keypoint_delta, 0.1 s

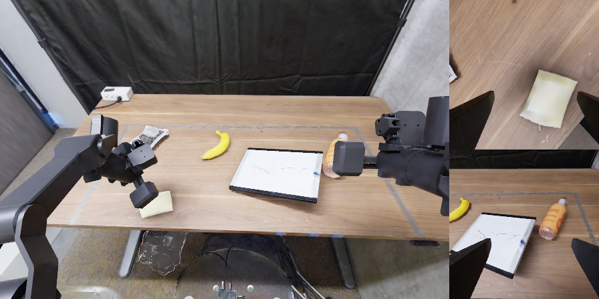R 293 335 302, 2 61 80, 100 1 -3, 86. L -228 508 357, 24 89 37, 58 18 -80, 86. Camera 629, -1 73 68, 100 1 0

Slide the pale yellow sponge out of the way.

R500500500500500500500500500 L488529509500498472530505492
